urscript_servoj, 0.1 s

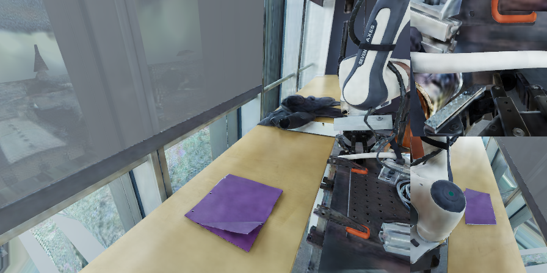R joints 2 21 -29 -155 8 165 54, 285 -204 121, -19 -5 -98, 98 4 -19, 22. Camera 316 579 517, 59 -70 -40, -79 -61 -9
servoj([0.0424, 0.3592, -0.5010, -2.7122, 0.1403, 2.8785, 0.9388])
rq_move(190)

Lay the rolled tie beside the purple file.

servoj([0.0550, 0.3491, -0.5134, -2.7144, 0.1316, 2.8698, 0.9468])
rq_move(255)
